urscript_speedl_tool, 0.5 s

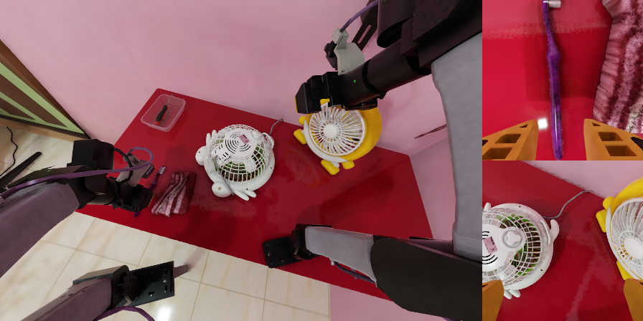R 212 259 305, -11 88 47, 98 1 21, 93. L -249 524 156, 10 97 23, 96 -3 -29, 32. Camera 568, 9 87 49, 99 -10 0

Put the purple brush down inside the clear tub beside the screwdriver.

speedl(in_tool([0.000, 0.000, 0.000, 0.00, 0.00, 0.00]), a=5) # right
rq_move(0) # right
speedl(in_tool([0.001, -0.001, 0.039, 0.01, 0.00, 0.00]), a=5) # left
rq_move(171) # left
